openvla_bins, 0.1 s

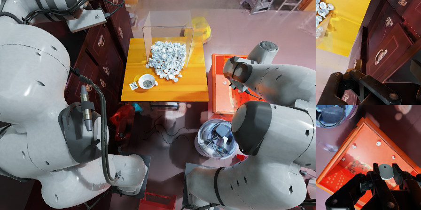R 481 -119 868, 10 35 93, -55 -76 34, 31. L -304 -367 659, -6 7 100, -93 35 -8, 89. Camera 845, -7 -38 -92

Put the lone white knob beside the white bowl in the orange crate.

127 128 128 128 128 128 21 128 128 128 128 128 128 255
